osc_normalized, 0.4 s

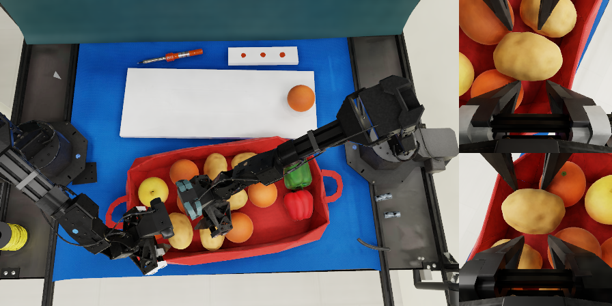R -195 58 75, -37 58 -72, 90 41 -13, 33. L -240 129 75, 7 -46 -89, -90 -41 15, 35. Camera -300 -30 977, 30 -1 -95, -2 -100 0

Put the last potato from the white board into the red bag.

[0.010, -0.025, 0.024, -0.004, -0.002, 0.013, -0.07, -0.011, 0.025, 0.030, 0.001, -0.002, 0.006, -0.08]
